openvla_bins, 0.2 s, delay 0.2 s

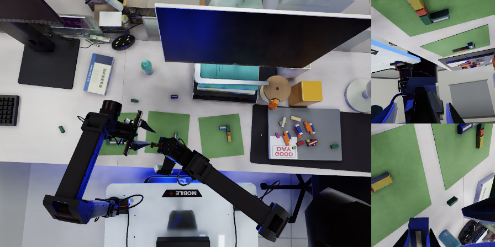R -92 73 824, -56 -24 80, -75 -26 -60, 14. L -134 55 803, 75 25 61, 35 -94 -5, 44. Camera 958, 3 -9 -100

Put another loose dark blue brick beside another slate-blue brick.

140 110 160 105 178 105 0 94 137 129 176 102 148 128
